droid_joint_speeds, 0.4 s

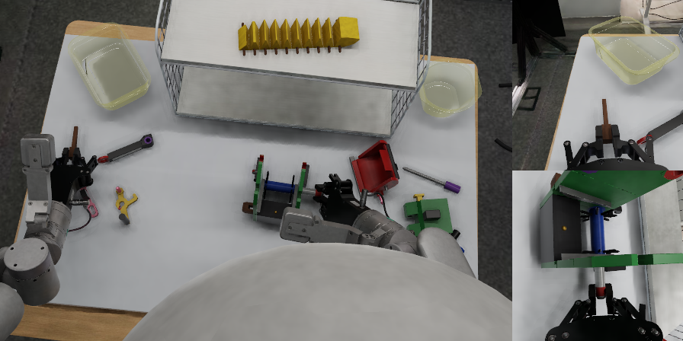R joints -7 10 -21 -83 -57 -2 33, 397 -45 31, 53 47 -70, 81 -4 58, 12. L joints 6 44 39 -74 -54 -16 20, 415 386 39, 86 12 -50, 13 -99 -1, 11. Camera 96 34 1021, 32 4 -95, 11 -99 0

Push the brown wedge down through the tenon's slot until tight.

[0.08, 0.03, -0.02, 0.02, 0.11, 0.05, 0.15, 1.00, 0.04, 0.07, -0.02, -0.12, -0.03, 0.04, 0.04, 1.00]
